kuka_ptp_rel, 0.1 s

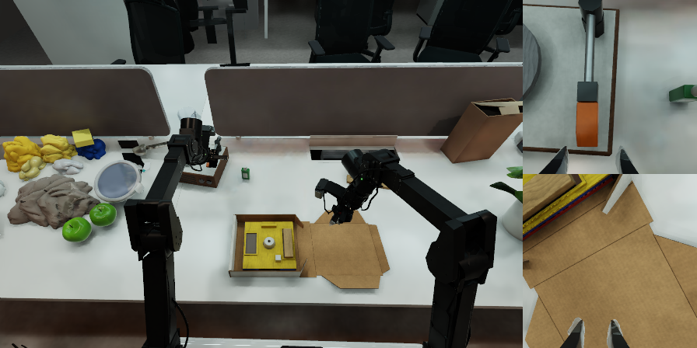R joints 18 119 104 -75 -19 -41, 366 -120 121, -9 33 -94, 85 -46 -24, 16. L joints 0 129 122 -46 4 6, 583 287 145, 57 -7 -82, -12 -99 0, 29. Camera -66 76 819, 66 3 -75, 2 -100 -2

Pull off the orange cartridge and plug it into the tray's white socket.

R: GRIP(16.9)
L: PTP_REL {A1 0.19, A2 0.95, A3 1.37, A4 -0.52, A5 0.12, A6 0.15}
L: GRIP(28.6)
